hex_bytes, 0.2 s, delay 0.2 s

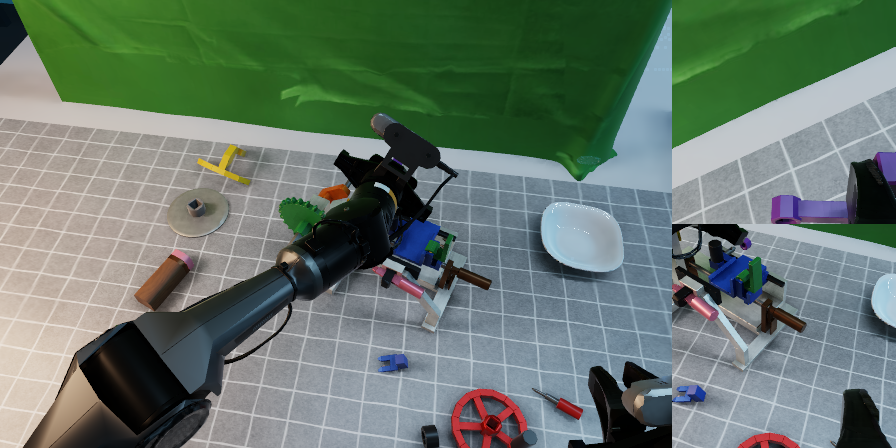R 247 422 130, -2 52 85, 99 -9 8, 21. L 82 533 474, 26 50 83, 84 31 -45, 15. Camera 661, 0 82 58, 100 0 0

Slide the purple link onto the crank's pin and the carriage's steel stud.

800800800800800800CB87DB8047C07F881180EFFF
